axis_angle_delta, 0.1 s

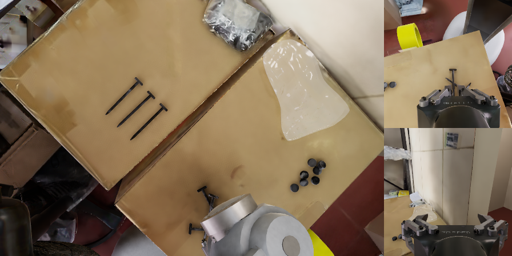R 420 -334 205, 93 27 -25, 27 -96 0, 102. L 382 6 90, -24 -13 -96, -50 87 1, 12. Camera 596 150 729, -5 -12 -99, 1 -99 12

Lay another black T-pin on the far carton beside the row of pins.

left position: -0.1 -0.3 0.1; rotation: -0.97 0.18 0.18 0.4; gripper: 1.3
